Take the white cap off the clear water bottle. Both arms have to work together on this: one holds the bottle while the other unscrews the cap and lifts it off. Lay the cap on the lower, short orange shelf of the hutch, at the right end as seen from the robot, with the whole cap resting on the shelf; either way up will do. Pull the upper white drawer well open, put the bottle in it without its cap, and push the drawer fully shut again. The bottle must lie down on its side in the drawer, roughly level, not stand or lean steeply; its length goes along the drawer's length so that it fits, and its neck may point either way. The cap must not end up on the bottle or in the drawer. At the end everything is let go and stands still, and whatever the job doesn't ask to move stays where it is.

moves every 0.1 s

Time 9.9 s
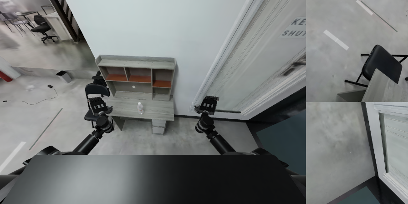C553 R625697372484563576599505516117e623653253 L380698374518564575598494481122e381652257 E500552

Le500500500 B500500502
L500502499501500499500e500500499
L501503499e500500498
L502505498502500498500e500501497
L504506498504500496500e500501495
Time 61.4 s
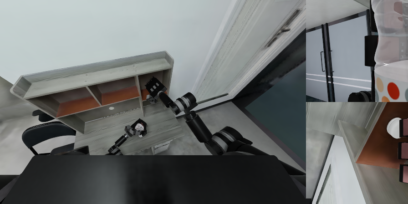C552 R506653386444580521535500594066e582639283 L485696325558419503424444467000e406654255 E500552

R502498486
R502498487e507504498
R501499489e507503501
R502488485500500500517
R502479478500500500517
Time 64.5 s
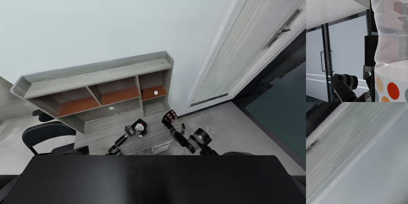C552 R557689345553580529471485595082e610657244 L485696325558419503424444467000e406654255 E500552

R516524465497483476500e521502468
R513524464496482477500e520500468
R509523463496481479500e520499468
R507522462496482480500e519497469
R505522461495482481500e518496471
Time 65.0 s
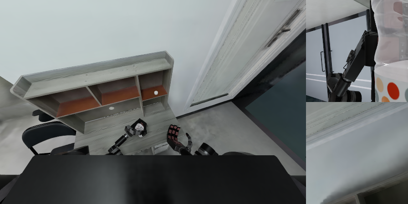C552 R562701327569554548438510578082e620656228 L485696325558419503424444467000e406654255 E500552

R502521461495482483500e517495473
R501519462495482485500e517494474
R500518463495483486500e516493476
R500517464496484488500e514493479
R499515467496485489500e513493481
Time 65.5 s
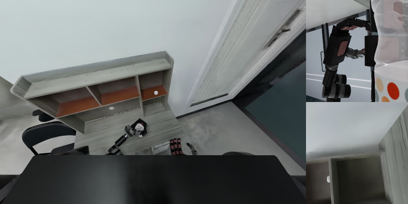C552 R562710307563539567422536552082e629653215 L485696325558419503424444467000e406654255 E500552

R500513470496488491500e510494484
R499510474497490493500e509495486
R499508479498491494500e508495489
R500506485498494496500e506497492
R500504491499497498500e503498496
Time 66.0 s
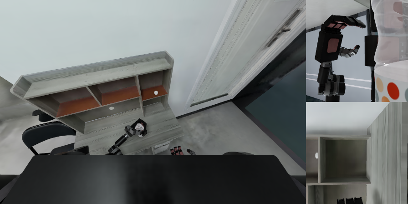C552 R561715295554535576420549534082e633651208 L485696325558419503424444467000e406654255 E500552

R500502497e502499498
hold
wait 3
R500504501e500501501
R498513504e496503504
R496524508e491505507
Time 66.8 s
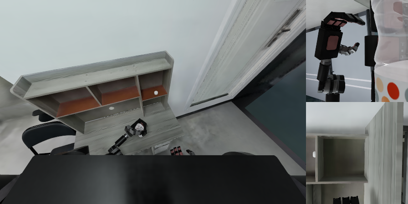C552 R561719295554535577420549534082e632651209 L485696325558419503424444467000e406654255 E500552

R495533510e487506510
R495539511e485507513
R496542511e482508515
R496543510e481507515
R497541508e481507515
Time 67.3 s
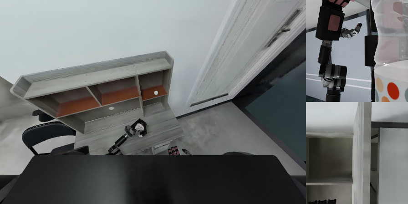C552 R559741301554535577420549534082e624654216 L485696325558419503424444467000e406654255 E500552

R498537506e482506515
R499531504e485504513
R499522503e489503510
R499513502e493502506
R500505501e498501502
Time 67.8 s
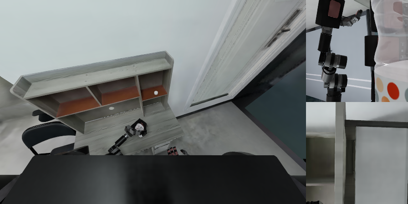C552 R559753302554535577420549534083e617656221 L485696325558419503424444467000e406654255 E500552

hold
hold
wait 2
R498500506500500500514
R496500512500500500514
R495500514500500500505
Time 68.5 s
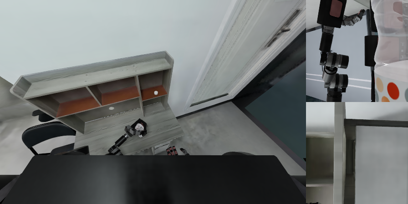C552 R558753306554535577420549534097e616656223 L485696325558419503424444467000e406654255 E500552

R496500510
R496500510500500501509
R496500512500500501509
R496500513
R495500513
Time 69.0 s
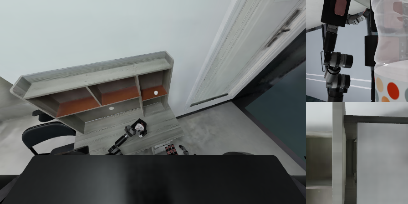C552 R556753312553536577419549534105e614657228 L485696325558419503424444467000e406654255 E500552

R495500514
R495501514 Le505499499
R497501510 Le505499499
R497499510
R496499512
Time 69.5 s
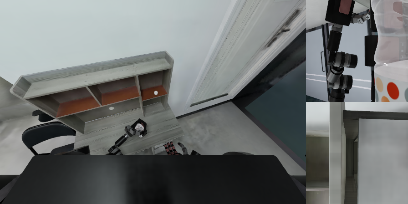C552 R554753318553536577419549534105e612657233 L485696325558419503424444467000e407654255 E500552

R495500513
R496500508
R497499508
R496499510
R496497510
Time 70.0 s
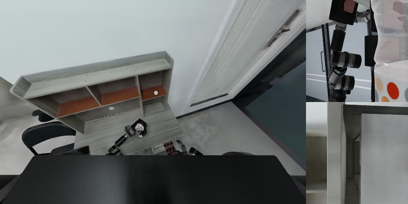C552 R552752323554536577419549534105e610657237 L485696325558419503424444467000e407654255 E500552

R497496508
R498495506
R499495503
R500496499
R501497495
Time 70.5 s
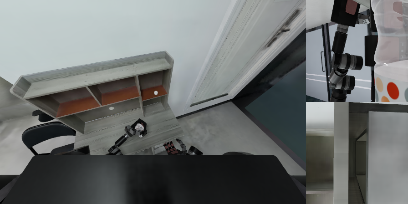C552 R551750324554536577419549534106e611657237 L485696325558419503424444467000e407654255 E500552

R503499490
R504499488
R504500487
R504500487
R503500490
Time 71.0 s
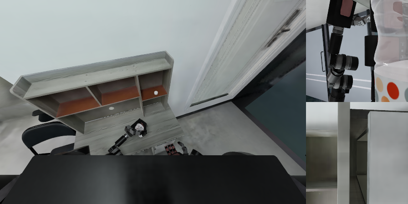C552 R553750318554536577419549534106e614657232 L485696325558419503424444467000e407654255 E500552

R503500490
R504500488
R505500486
R505500486
R504500487
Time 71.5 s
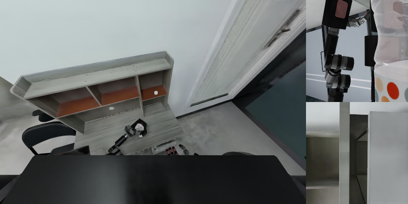C552 R556750311553536577419549534106e616657227 L485696325558419503424444467000e407654255 E500552

R504500487
R505500487
R504500489
R504500489
R504500488
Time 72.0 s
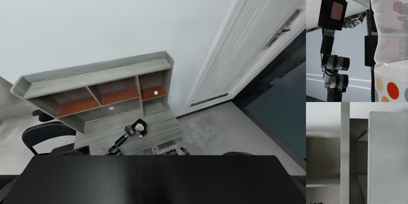C552 R558750305553536577419549534106e619656222 L485696325558419503424444467000e407654255 E500552

R505500487
R505500486
R505501486
R505501487
R505500487
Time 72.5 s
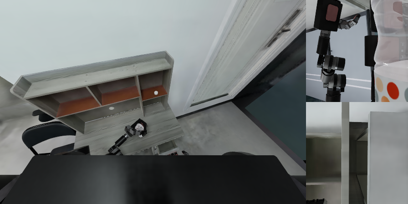C552 R560750298553536577419549534106e621655217 L485696325558419503424444467000e407654255 E500552

R504500489
R504500489
R505500487
R505500486
R505501487
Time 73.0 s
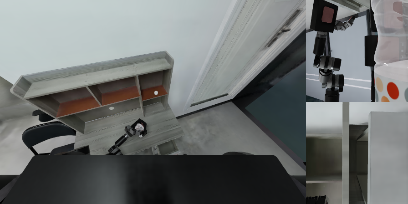C552 R563750291553536577419549534106e623653212 L485696325558419503424444467000e407654255 E500552

R505501487
R505500486
R505500486
R504500489
R504500489
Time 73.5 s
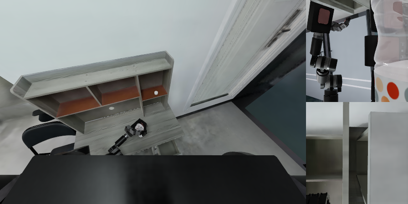C552 R565750285553536577419549534106e625652207 L485696325558419503424444467000e407654255 E500552

R505500487
R505501487
R505501487
R505500487
R506500486
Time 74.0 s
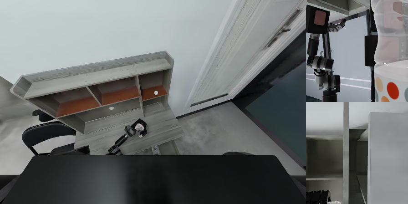C552 R567750278553536577419548534106e626650202 L485696325558419503424444467000e407654255 E500552

R506500486
R504500489
R504501489
R505501487
R505500486
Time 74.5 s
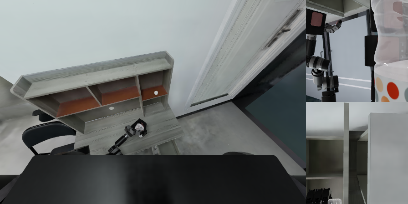C553 R570750265555536576420548535106e626648191 L486696320558419502424444468000e407654252 E500552

R505500487
R505500487
R505500486e499494487
R505501486e499494487
R504501492
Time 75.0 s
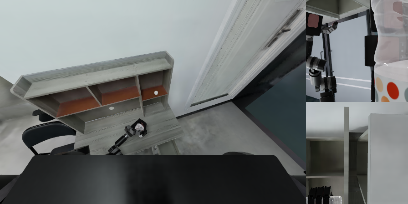C553 R572750258555536576420548535105e626645185 L486696320558419502424444468000e407654252 E500552

R503500492
R504500488
R504501487
R504501490
R504501491
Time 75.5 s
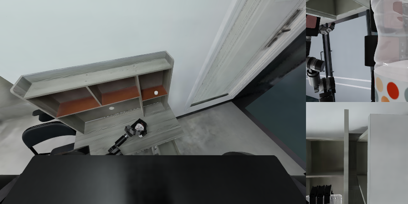C553 R574750253555536576420548535105e626644183 L486696320558419502424444468000e406654252 E500552

R502501494 L500498500
R501500498 L500497500
R500502499 L500493500e470507488
R500504499 L498488501
R500505500 L497486500
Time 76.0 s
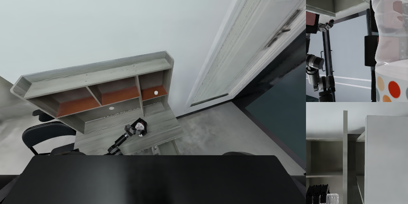C553 R574751252555536576420549535105e626643182 L486692320558419502423444468000e396656248 E500552

R500503500 L498492500
R502502495 L499492500
R503503489 L500488500
R504504486 L499487500e477502496
R503504489 L499490500e479501499
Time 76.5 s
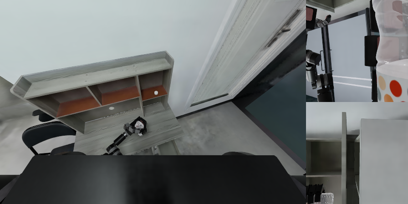C553 R576753248555536576420548535105e625642180 L486686321558419502424444468000e388657245 E500552

R505490484 L500485499
R508477478 L500478500
R507476482 L499481500
R504478490 L499487500
R502488496 L499493500e489499501
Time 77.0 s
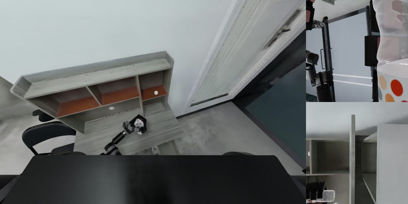C553 R578743241555536576420548535105e630636173 L486678320558419502424444468000e381657243 E500552

R501497498 Le492499503
hold
hold
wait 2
L501502500500500501500e501500499
L505505502500499503500e502500500
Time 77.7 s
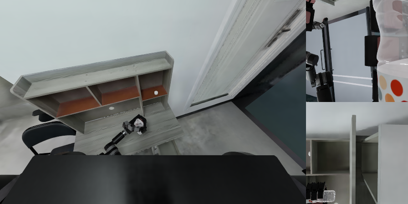C553 R578742240555536576420548535105e631635173 L486678321560420502425443467000e380657244 E500552

L510508503501499506500e503500501
L514511503501500508500e505500502
L517515504501500510500e507500503
L520518504501501513500e508500504
L522520502501502515500e509500504
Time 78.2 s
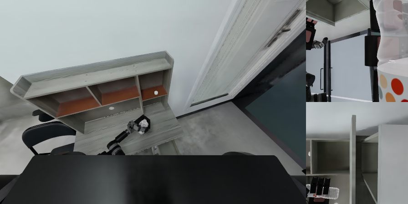C553 R578742240555536576420548535105e631635173 L494686322573431501436431466000e382657245 E500552

L523522499502503516500e510500505
L522523496502504517500e511500505
L521523493502506519500e512500505
L519523488502508520500e512499506
L516523484503510520500e512499506
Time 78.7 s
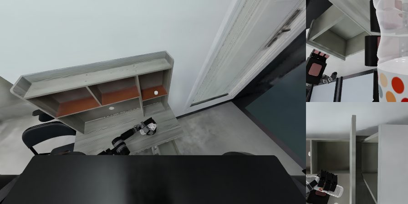C553 R578742240555536576420548535105e631635173 L505699319592461490460414468000e388657247 E500552

L512522480503512520500e513499506
L510516476502513518500e514499505
L505514474503515518500e514498505
L500512472504517518500e514498505
L497507471504518516500e513498505
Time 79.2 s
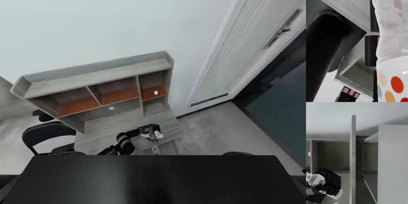C553 R578742240555536576420548535105e631635173 L507711303591503459488406467000e396656250 E500552

L493504472504519515500e513498505
L490502473504519514500e513498505
L488499475504519513500e511498505
L486497477504518511500e510498504
L486495481504517509500e509498503
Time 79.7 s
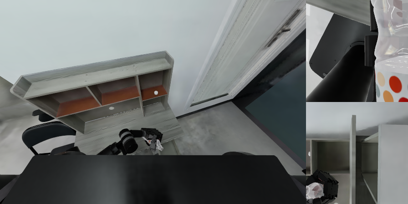C553 R578742240555536576420548535105e631635173 L499712290567528431499408461000e402655252 E500552

L486495484503516508500e509498503
L488495487502513506500e508498503
L490496490502510505500e505499502
L493497493502508504500e504499502
L497498496501505502500e503499501
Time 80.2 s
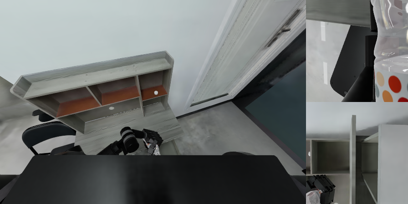C553 R578742240555536576420548535105e631635172 L494710284548537420500410457000e405654253 E500552

L499499499e501500500
hold
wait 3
B495498496
B491495492
B487492490
